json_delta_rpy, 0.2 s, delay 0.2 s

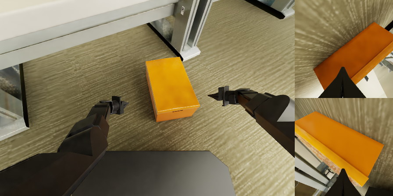R 613 -343 181, 43 61 -66, -78 -12 -62, 0. L 596 149 119, 50 -58 -64, 79 0 61, 0. Base. Camera 220 25 836, 50 0 -87, 0 -100 0

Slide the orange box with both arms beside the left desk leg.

{"right": {"position": {"x": 0.0, "y": 0.0, "z": -6.0}}, "left": {"position": {"x": -0.1, "y": -1.8, "z": -4.8}, "rotation": {"roll": 0.0, "pitch": -0.5, "yaw": 0.0}}}
